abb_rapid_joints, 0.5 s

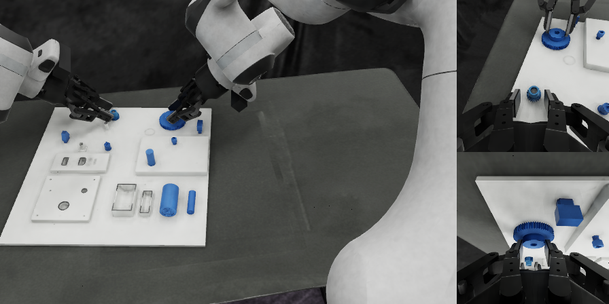R joints -15 46 29 -105 51 150 15, 646 -25 39, 13 69 -71, -98 19 0, 31. L joints 7 50 -6 -89 -54 124 83, 687 137 34, 5 -72 -69, -100 -6 0, 33. Camera -120 -5 707, 67 -13 -73, -18 -98 1
T_ROB_R: MoveAbsJ [-14.6,45.9,28.7,-105.4,51.4,150.4,15.1], vmax, fine, tool0;
T_ROB_R: g_MoveTo 30.8;
T_ROB_L: MoveAbsJ [6.9,49.9,-5.9,-89.3,-53.9,124.5,82.6], vmax, fine, tool0;
T_ROB_L: g_MoveTo 33.4;

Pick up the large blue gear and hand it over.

T_ROB_R: MoveAbsJ [-14.6,45.8,28.5,-105.2,51.2,149.7,15.6], vmax, fine, tool0;
T_ROB_R: g_MoveTo 0.0;
T_ROB_L: MoveAbsJ [6.7,49.7,-5.7,-89.6,-53.5,124.6,82.8], vmax, fine, tool0;
T_ROB_L: g_MoveTo 32.8;
